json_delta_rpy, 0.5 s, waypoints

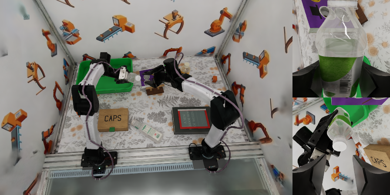R 395 14 216, 56 66 -50, -51 -20 -84, 49. L 462 125 143, 6 -86 -51, -85 23 -48, 55. Camera -193 27 950, 52 -1 -85, -5 -100 -2

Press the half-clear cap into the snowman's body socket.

{"right": {"position": {"x": 14.0, "y": 36.3, "z": -16.4}, "rotation": {"roll": 0.0, "pitch": 0.2, "yaw": 0.3}, "grip": 0.52}, "left": {"grip": 0.55}}
